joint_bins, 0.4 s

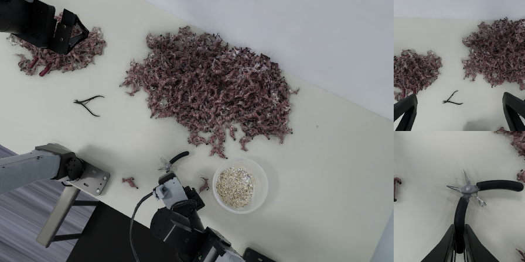R joints 84 90 35 4 18 19, 87 40 37, 37 56 -74, 85 -53 2, 12. L joints 12 78 99 -85 7 11, 278 348 314, 47 -2 -89, 0 -100 2, 98. Camera 152 6 753, 13 6 -99, 45 -89 0

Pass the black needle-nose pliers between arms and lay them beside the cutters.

127 127 128 129 127 127 0 128 128 128 128 128 128 255
